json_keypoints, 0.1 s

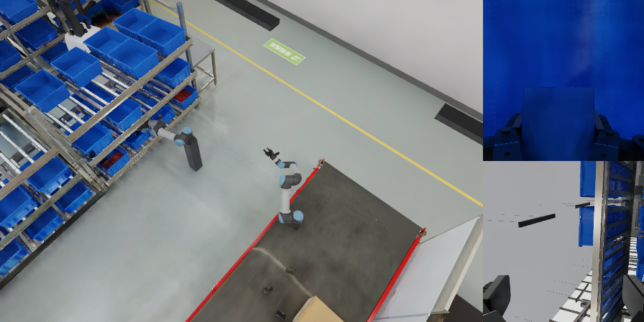R 405 -73 255, -3 91 42, -1 42 -91, 85. L -271 1692 -386, -2 17 -99, 99 10 0, 43. Camera -1248 -1064 3416, 37 31 -88, 65 -76 1
{"right": {"points": [407.8, -181.2, 204.4, 405.4, -94.7, 302.8, 403.8, -50.3, 207.9]}, "left": {"points": [-268.6, 1671.4, -267.6, -239.2, 1695.0, -385.9, -302.2, 1688.6, -385.9]}}

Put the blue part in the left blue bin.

{"right": {"points": [407.8, -181.2, 204.5, 405.4, -94.8, 302.9, 403.9, -50.3, 207.9]}, "left": {"points": [-268.7, 1671.3, -271.2, -258.9, 1693.0, -389.4, -282.5, 1690.5, -389.4]}}
